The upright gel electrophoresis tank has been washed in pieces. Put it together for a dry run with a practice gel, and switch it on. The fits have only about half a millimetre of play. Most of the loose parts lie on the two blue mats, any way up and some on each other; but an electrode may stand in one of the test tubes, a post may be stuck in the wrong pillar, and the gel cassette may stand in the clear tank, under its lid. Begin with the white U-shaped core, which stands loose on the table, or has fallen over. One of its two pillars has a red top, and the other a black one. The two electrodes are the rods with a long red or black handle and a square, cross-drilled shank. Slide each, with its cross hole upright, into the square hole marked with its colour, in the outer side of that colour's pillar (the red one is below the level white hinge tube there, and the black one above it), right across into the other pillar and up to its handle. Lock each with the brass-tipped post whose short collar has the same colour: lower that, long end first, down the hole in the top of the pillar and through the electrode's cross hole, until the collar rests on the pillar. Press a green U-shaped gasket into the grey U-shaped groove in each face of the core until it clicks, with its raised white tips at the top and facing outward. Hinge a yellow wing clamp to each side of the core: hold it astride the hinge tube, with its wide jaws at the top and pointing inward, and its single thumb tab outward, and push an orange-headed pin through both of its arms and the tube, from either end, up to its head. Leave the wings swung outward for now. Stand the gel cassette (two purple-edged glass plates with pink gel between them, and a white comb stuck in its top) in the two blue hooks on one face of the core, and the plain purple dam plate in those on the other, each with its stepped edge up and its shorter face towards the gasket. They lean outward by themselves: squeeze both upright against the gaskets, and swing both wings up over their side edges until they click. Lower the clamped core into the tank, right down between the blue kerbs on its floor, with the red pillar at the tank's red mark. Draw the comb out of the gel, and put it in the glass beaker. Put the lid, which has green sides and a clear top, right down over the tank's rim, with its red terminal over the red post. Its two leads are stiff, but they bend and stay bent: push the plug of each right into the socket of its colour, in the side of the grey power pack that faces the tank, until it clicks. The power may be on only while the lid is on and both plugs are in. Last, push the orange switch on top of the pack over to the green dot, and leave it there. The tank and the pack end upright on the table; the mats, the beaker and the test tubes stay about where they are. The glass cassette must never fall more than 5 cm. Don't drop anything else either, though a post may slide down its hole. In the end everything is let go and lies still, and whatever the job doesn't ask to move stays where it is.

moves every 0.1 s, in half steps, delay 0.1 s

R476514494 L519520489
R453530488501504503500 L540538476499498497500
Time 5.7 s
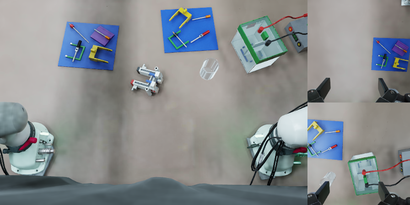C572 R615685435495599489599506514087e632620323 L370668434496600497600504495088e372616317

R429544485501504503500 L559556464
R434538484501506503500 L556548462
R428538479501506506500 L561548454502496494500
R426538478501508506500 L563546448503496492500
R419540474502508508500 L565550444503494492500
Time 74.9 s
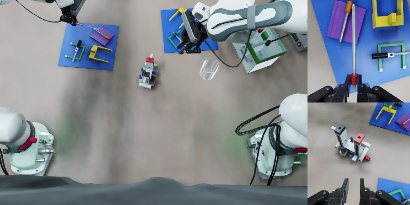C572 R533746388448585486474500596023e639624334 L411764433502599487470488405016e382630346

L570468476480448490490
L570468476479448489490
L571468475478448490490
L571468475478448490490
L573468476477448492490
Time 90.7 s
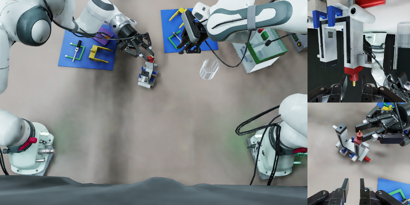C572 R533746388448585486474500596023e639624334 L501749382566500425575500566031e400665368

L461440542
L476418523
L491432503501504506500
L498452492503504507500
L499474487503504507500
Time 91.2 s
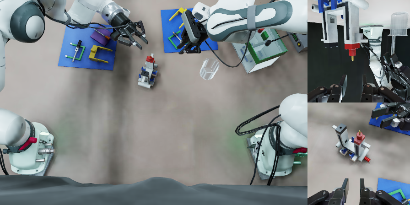C572 R533746388448585486474500596023e639624334 L495739391567498426574499567031e396663369

L496492483501504506500
L494500484500502507500
L494500484500502507500
L494500487501502506500
L497498491
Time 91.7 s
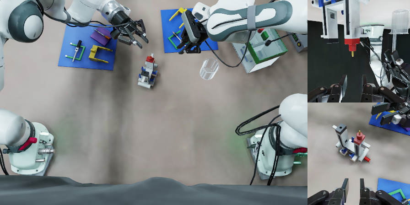C572 R533746388448585486474500596023e639624334 L495737390567498425575500567031e396661368

L498496496
hold
hold
hold
L502504501
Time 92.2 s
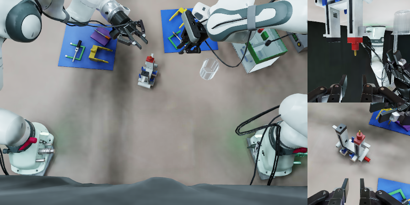C572 R533746388448584486474500596023e639624334 L495736389566501425575500566031e396659367

L502504501
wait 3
Le501504503
L499502502502502497500e499504502
L496504500506502494500e498506503
L492504497511506490500e497506505
L489506495514508485500e494508506
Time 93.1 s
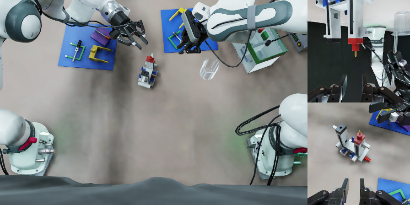C572 R533746388448584486474500596023e639624334 L494737388566501425575500566031e396659367

L487508494519510481500e494508506
L485508493522510476500e493510507
L484510492525512473500e492512509
L479512491528514468500e492514509
L477514492530518465500e491516511
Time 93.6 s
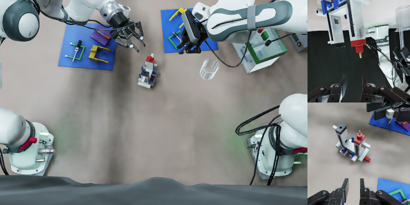C572 R533746388448584486474500596023e639624334 L492738386561504421578483560031e394659367

L474514493531520463500e490518512
L472514492533522460500e489520514
L468514494534524455500e487522516
L466514494536524452500e487522516
L463514498535526449500e486524515
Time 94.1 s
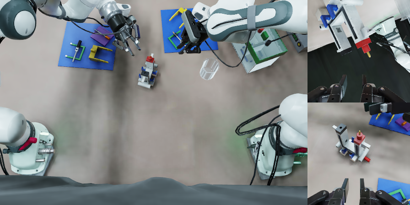C572 R533746388448584486474500596023e639624334 L486741382552510415578455543031e392659368

L461514498535530446500e485524516
L458514499535532442500e485526516
L457514503536534440500e484528518
L456516505535534439500e484528518
L452516507534536436500e482528517
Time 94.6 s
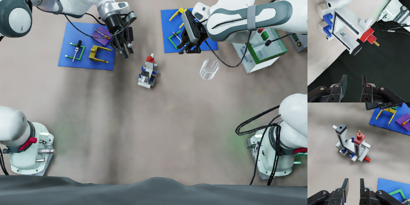C572 R533746388448584486474500596023e639624334 L478744381540518410563424513031e389660370

L450516511532538435500e482526517
L448516514533540434500e480528516
L449516517532540432500e480528516
L448516521530542431500e480526516
L446516525529544433500e480528516
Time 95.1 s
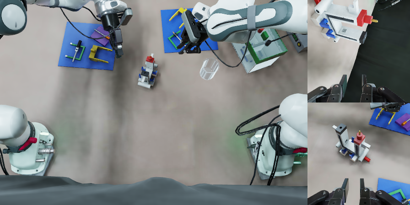C572 R533746388448584486474500596023e639624334 L468748382526528408528406479031e385661371

L444516528527546432500e479528515
L444516531526546434500e479528515
L445516533524548434500e479528515
L444514535521548435500e479528515
L444514538521550435500e477528514
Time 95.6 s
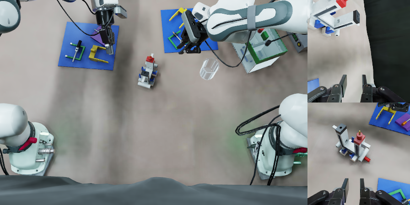C572 R533746388448584486474500596023e639624334 L456751387513541410481412458031e380663372

L442514541520550436500e477528514
L443514544517550440500e477526514
L443512544515550440500e478526512
L444512547513550444500e480528513
L445510548511552445500e480528513
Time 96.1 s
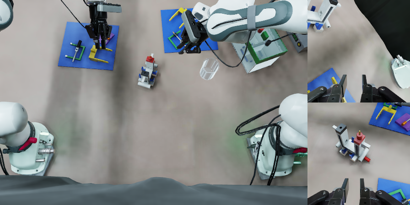C572 R533746388448584486474500596023e639624334 L445754395502553415437435458031e376664373

L445510548511550450500e481528511
L448508547510550452500e481526511
L448508547508548455500e479526510
L448506547507548457500e482526510
L449506546504546460500e482526510
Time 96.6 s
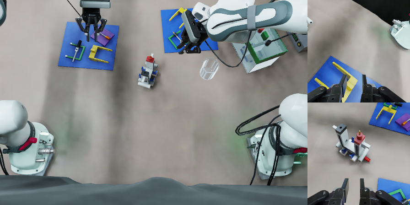C572 R533746388448584486474500596023e639624334 L434755405493564423410462477031e371665374

L452506545503544462500e482524510
L454506542503542466500e485524509
L456504538501540469500e485524509
L458504535500538471500e487524508
L462504533499536476500e487524508
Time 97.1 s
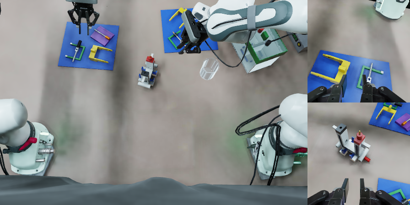C572 R533746388448584486474500596023e639624334 L424755415487572431401483501031e368665374

L464504529498532477500e490524508
L468504524498530482500e490522508
L471504522496526483500e493522507
L475504517495522485500e493522507
L480504513494518487500e495522508
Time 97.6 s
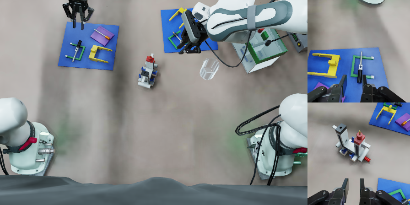C572 R533746388448584486474500596023e639624334 L418755422483576438402494520031e365666374

L483506508494514491500e497522508
L489506502493510493500e499520509
L494508498492506495500e502520508
L497508493492506497500
L497508493492504497500
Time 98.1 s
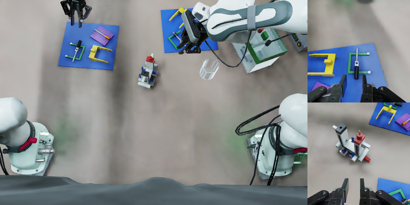C572 R533746388448584486474500596023e639624334 L416754424483578439403498526031e364666374

L497508493491504499500
L497508493491504499500
L499508494494502498500
L503506499
L503502499
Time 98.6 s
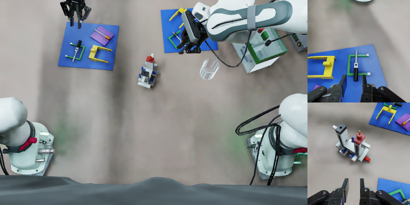C572 R533746388448584486474500596023e639624334 L415755423483576437404500527031e364668375

hold
L502496501
L500496500
hold
hold
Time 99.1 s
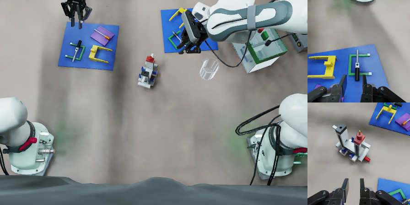C572 R533746388448584486474500596023e639624334 L416756423483576437404501527031e364669375

L496498500
L496498500
L496498500
L496498500
L497522501
L497542501
L498556499
L504554498
L508556495e490542512
L509550497e488544511
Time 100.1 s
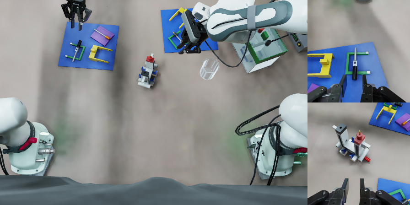C572 R533746388448584486474500596023e639624334 L414760424481575437404499527031e364671376

L511546498
L513538494498496496500
L511534498499494497500
L512530500499492497500
L513528501500492496500e484536506
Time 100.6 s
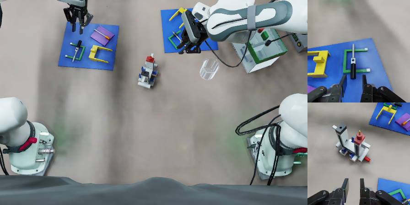C572 R533746388448584486474500596023e639624334 L414766423479575437405499530031e364675377

L513530501500492496500e481538507
L514526500500492496500
L514520497499490497500
L512514496499492497500
L513510499499492497500
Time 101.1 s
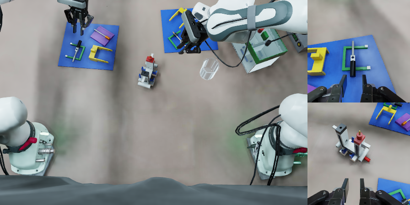C572 R533746388448584486474500596023e639624334 L414769423480576438405499530031e363678378

L513508499499492497500
L513508499499492497500
L511508498499494497500
L508508498
L506506499
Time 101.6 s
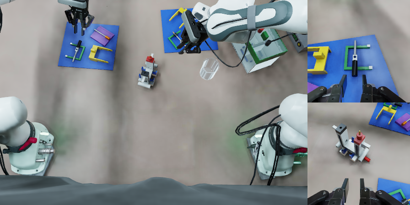C572 R533746388448584486474500596023e639624334 L415770423482576437404500528031e362679378

L502504501
hold
hold
hold
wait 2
R475500486499512490514
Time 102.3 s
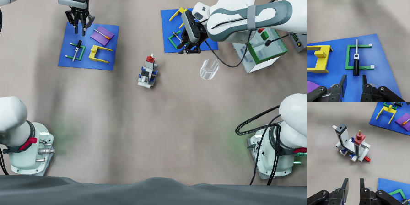C572 R533746388448584486474500596023e638624334 L416771423483576437404501527031e361680378

R450500470498522477514
R452500471500520478514
R443494470502524471500
R443486475507530464500
R460484491508526469500
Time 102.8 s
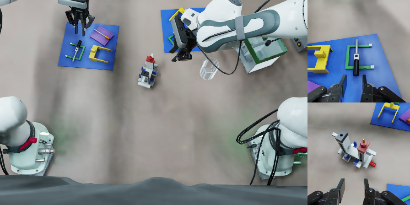C572 R524748381455588487483506598037e631624333 L416771423483576437404501527031e361680378

R452478486508528469500
R448476481506530468500
R464480489503526473500
R453480481502528471500
R446478480502530468500
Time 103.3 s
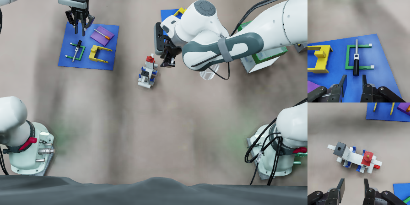C572 R513748375469595495500506600037e619623328 L416771423483576437404501527031e361680378

R460480488500526474500
R449480484499526476500
R452486486498524477500
R453492488499526476500
R459494493498520482500
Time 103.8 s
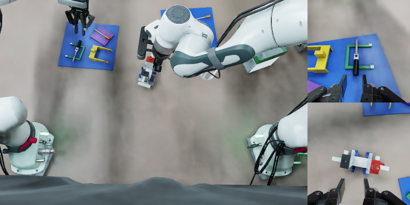C572 R505745369484599499515503599037e612625328 L415770423483576437404501527031e361680378

R463494495498516484500
R469494499498516484500
R473492501500514486500
R473490501501514487500
R476488501500512488500
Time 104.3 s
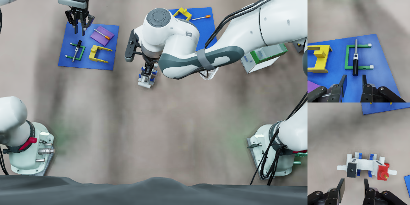C572 R500746366493600499524503597037e607628331 L415771423483576437404500527031e361680378

R478488500500512488500
R480488501502512489500
R479488503502512489500
R483488504501508491500
R488488507503506492500
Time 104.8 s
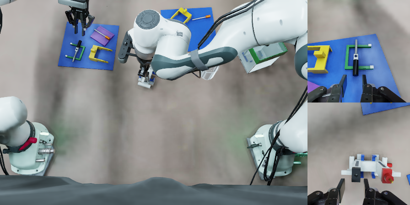C572 R496746364497600498529502596037e603631332 L415771423482576437404500527031e362680378

R493488510502506494500
R498488511503506495500
R498486511503504495500
R499486509503504495500
R497488508
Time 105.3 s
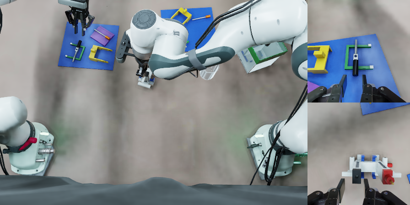C572 R495746364499600499530502595037e602632333 L415771423482576437404500527031e362680378

R498492503
R499496502
hold
hold
hold
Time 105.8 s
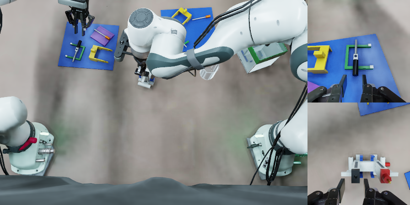C572 R495745365500600500532500595037e601632332 L415771423482576437404500527031e361680378

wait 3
R500520500 L497514486
R502536501 L495524478
R500546500 L492532468
R498544499 L490528472
R495538497 L490524475
R495530497 L491518480e468514498
R497524498 L495514482e471516498
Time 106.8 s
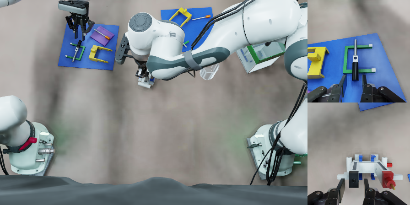C572 R496751365502600499531500595037e599634335 L414776419482575437404502528031e358680377

R497518498 L499512487502494504500
R498516499 L506512487502494501500
R498518499 L508516488502494501500
R499520497 L508518488503494499500
R499518497 L508516491503494499500
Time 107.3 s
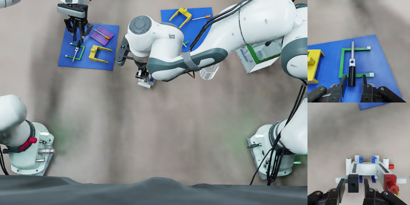C572 R495755365502600499531500595037e598636336 L412777416481575437404500529031e356680377

R498512496 L509512494501494498500e478530500
R498508496 L509508497500494500500e483530501
R499502497 L513506499501492498500
L513506499500492500500
L511504498500494500500
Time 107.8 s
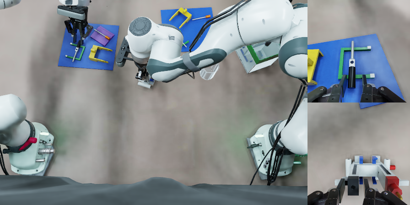C572 R495756365502600499531501595037e597636337 L412779416481576438404500529031e354681377

L508504498
R504500498 L505502496
R506498499
R504496500
R504494500
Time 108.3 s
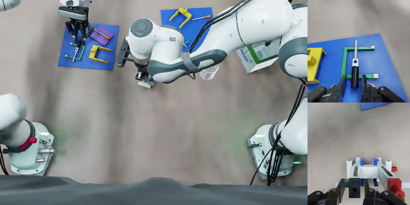C572 R495757365500600499531501595037e598636336 L413780415483576437404500526031e352684377

R504494500 L498498503
R504494500 L500498504
R504496500 L500498504
L500498504
L500498504
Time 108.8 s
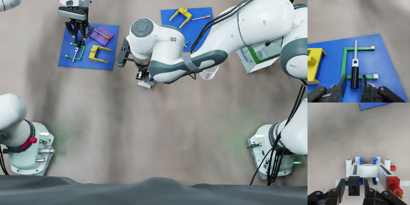C572 R495756365500600500531500595037e598636336 L413780415483576437404500526031e352684377

hold
hold
R497502501500500500462 L502500501500500500468
R497502501500500500462 L502500501500500500468
R497500501500500500462 L500500500500500500469
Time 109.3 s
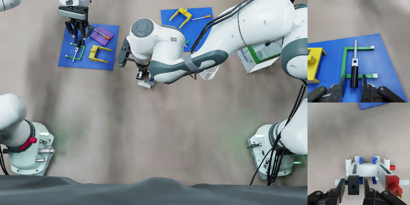C572 R496756365500600500531500595030e598635336 L413779415483576437403500526023e352684377

R497500501500500500477 L500500500500500500486
R497500501500500500479 L498500499500500500486
R497500501500500500479 L498500499500500500486
R497500501500500500479
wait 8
R497490501
R497482501
R498478503498514499490
R498474506498528499490
R499476509498542499490
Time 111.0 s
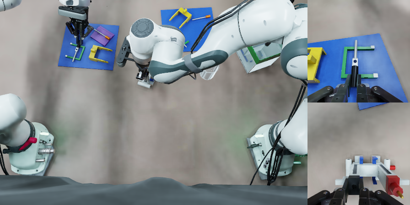C572 R495756365500600500535500594021e598635336 L413779416483576437404500526014e353684377

R502478508497548498490
R503482507495552497490
R502482504495552497490 Le497512501
R501482503494554498490 Le494512501
R502482501494554498490
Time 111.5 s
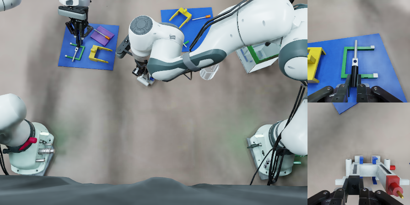C572 R495756368501600501561499579021e597636335 L413779416483576437403500526014e353684377

R502482501494554498490
R503482502494554498490
R503482502495554497490
R503482502495554497490
R502480501494554498490
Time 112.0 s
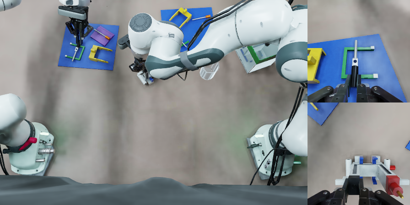C572 R495756370501600501584499554021e596636334 L413779416482576437404500527014e353684377

R502482501494554498490 L501504498
R502482501494554498490 L501504498
R503482502494552498490 Le494516501
R502482501494552498490 Le497514501
R503484499494554498490
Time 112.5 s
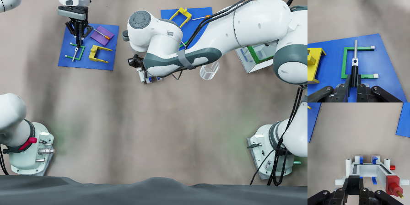C572 R495756372501600500597499523021e595636333 L413779415483576437404500527014e351686377

R503484499494554498490
R503484499494554498490
R504484500494554498490
R503484502494554498490
R503484502494554498490
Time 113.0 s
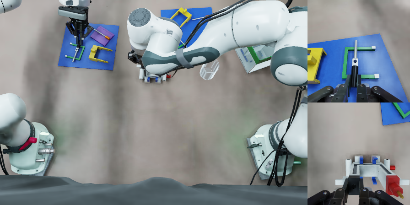C572 R495755374501600500599499489021e594637333 L413779415483576437403501526014e351687377

R502484501494554498490
R503484499494554498490
R501486498494554498490
R501486498493552500490 L499470502
R501486498494550501490 L499440502
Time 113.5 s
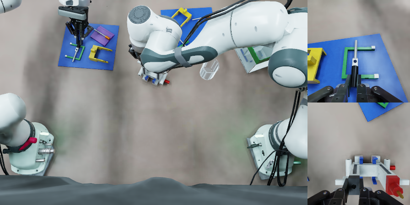C572 R495755377502600501590499456021e593637332 L413779415483576437404500526014e351687377

R502486497494538501490 L499436502
R501486498494536501490 L525438502493494503490
R499486497494538501490 L550448499485488505490
R499486497494536501490 L566458497481486504490
R499486497494534501490 L588470500476482504490
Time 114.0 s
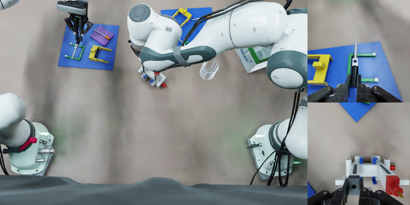C572 R496755378502600501576499435021e592637331 L416770415483574435403500524014e353686377

R499486497494534501490 L604480501476478504490
R499488497493536503490 L616490501473474504490
R499488494493526503490 L592496502477478502490
R499488494493526503490 L590498504480478501490
R498488496493528503490 L595494504483474501490
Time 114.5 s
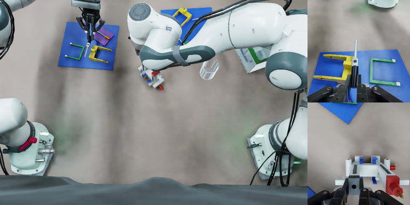C572 R496755379502600501562500421021e591637331 L431767414486566426401496515014e369690380

R497486498495534504490 L604488505486472500490
R498486496495526504490 L582486506488478500490
R498488496495526504490 L588486504491478499490
R498488496495530504490 L595486504494478498490
R497488498495534504490 L607484505496474500490e596516481
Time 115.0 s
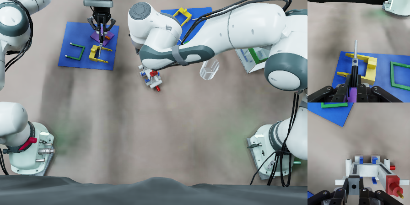C572 R496755380502600502548501412021e591637330 L445767414494562422400494504014e383696379

R497486498495526504490 L587486506497480498490e581510481
R497486498495526504490 L590488508501480498490
R497486498494530506490 L597488513507480497490
R497488498494534506490 L606484514508480495490
R497494498494528506490 L613482513510480492490
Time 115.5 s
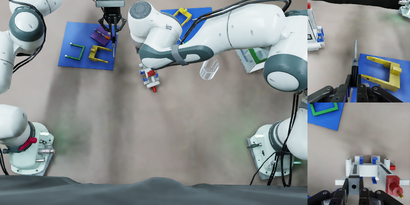C572 R496755381502600502531501405021e590637330 L459767413501561421401492493014e393698377

R496500495495520504490 L617484511513480492490e549492484
R495502492495514504490 L598488511510484492490
R495508492495508504490 L590486508511486490490
R495514492495506504490 L585484512512488489490e522480492
R497512493493504503490 L568482513511490490490
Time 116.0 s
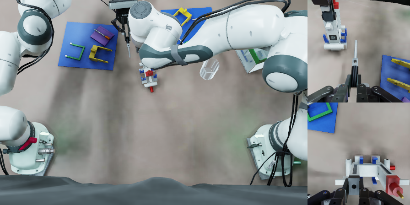C572 R496756382501600503522502402021e590637329 L476767414509565425401496485014e400698375

R498510492493504503490 L561480509512492493490
R498508492493502503490 L559480508512494493490
R498508492493502503490 L551480507512496493490
R498508492493502503490 L542490498509496494490
R498508492493502503490 L534498496506498494490
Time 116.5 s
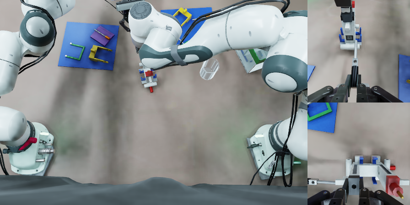C572 R496756382501600502521502402021e590637330 L485767414514569429402501481014e402697374

R498508492495502504490 L527502491505498496490e487476506
R497506493 L518498495
R499504494 L514498497
R500504496 L508494498
R500504496 L508494498
